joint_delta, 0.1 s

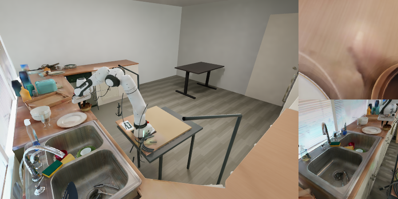R joints -23 21 -36 -110 19 139 47, 382 -552 56, 14 -17 -98, -93 -35 -7, 31. Camera 645 979 814, -55 -71 -44, -79 62 0

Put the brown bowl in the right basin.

R491510507508513501492469
